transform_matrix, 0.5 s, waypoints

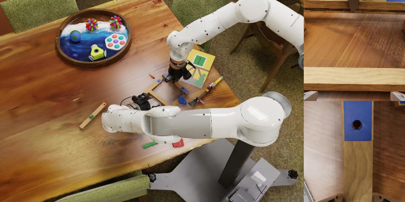R 455 37 30, 0 0 -100, -1 100 0, 19. L 449 191 28, 1 -85 -53, -100 -2 1, 56. Camera -33 693 1204, 36 -36 -86, -71 -70 0
right matrix: -1.000 -0.014 0.001 0.455 -0.014 1.000 0.003 0.037 -0.001 0.003 -1.000 0.030; gripper: 0.019
left matrix: 0.019 -1.000 0.013 0.449 -0.532 -0.021 -0.847 0.191 0.847 0.009 -0.532 0.028; gripper: 0.056

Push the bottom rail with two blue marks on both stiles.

right matrix: -1.000 -0.015 0.003 0.457 -0.015 1.000 0.003 0.037 -0.003 0.003 -1.000 0.024; gripper: 0.000
left matrix: 0.018 -1.000 0.018 0.450 -0.525 -0.024 -0.851 0.184 0.851 0.006 -0.526 0.024
